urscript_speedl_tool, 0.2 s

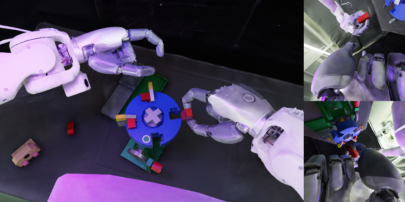R 79 521 191, -66 75 8, 7 17 -98, 15, tips -42 -81 196, -38 -103 196, -21 -75 99, -2 -79 92, 15 -87 82. L 3 444 275, 87 27 -41, 37 18 91, 36, tips -48 75 198, -47 122 200, -20 75 102, 0 77 96, 19 83 84. Camera 796, 0 92 40, 100 0 0

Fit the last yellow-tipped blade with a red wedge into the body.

speedl(in_tool([-0.010, -0.057, -0.016, 0.10, 0.00, 0.06]), a=5) # right
rq_move(255) # right
set_thumb([0.000, 0.000, 0.000]) # right
set_index([0.000, 0.000, 0.000]) # right
set_middle([0.000, 0.000, 0.000]) # right
set_ring([0.000, 0.000, 0.000]) # right
set_little([0.000, 0.000, 0.000]) # right
speedl(in_tool([0.001, 0.001, -0.003, -0.13, 0.09, 0.13]), a=5) # left
rq_move(156) # left
set_thumb([0.000, 0.000, 0.000]) # left
set_index([0.000, 0.000, 0.000]) # left
set_middle([0.000, 0.000, 0.000]) # left
set_ring([0.000, 0.000, 0.000]) # left
set_little([0.000, 0.000, 0.000]) # left
